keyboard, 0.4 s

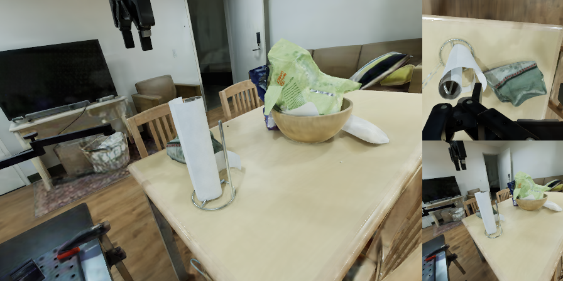R -167 -11 516, -11 99 10, -64 -15 75, 88. Camera 396, -7 43 90, 99 16 0

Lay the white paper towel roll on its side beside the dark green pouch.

> d35 f29 k13 q6 j8 x7
